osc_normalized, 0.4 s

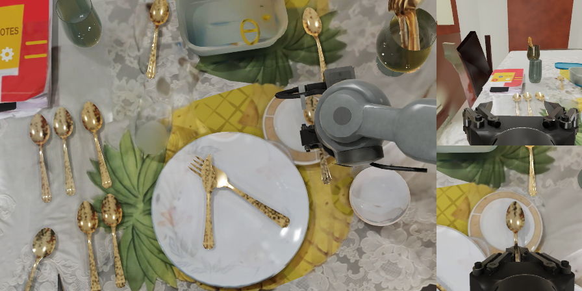R 403 -278 43, 16 -4 -99, -14 -99 2, 9. L 300 219 158, 95 -14 -27, -15 -99 -1, 89. Camera 155 -22 1174, 25 -8 -97, -29 -96 0

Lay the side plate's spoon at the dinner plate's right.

[-0.538, 0.115, 0.056, -0.028, -0.146, 0.046, 1.00, 0.000, 0.000, 0.000, 0.000, 0.000, 0.000, -1.00]
